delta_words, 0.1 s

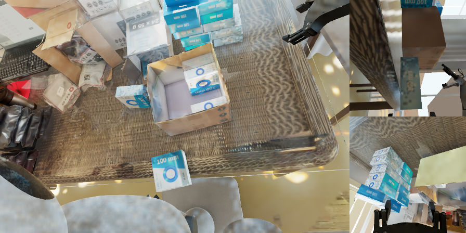R 179 400 366, -45 77 46, -49 22 -84, 69. L -289 696 -23, 70 0 72, 0 -100 0, 68. Camera 718, -26 89 37, 96 28 0

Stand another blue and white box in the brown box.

R tipaway 0 L right 4 away 3 tipaway 0 open 1
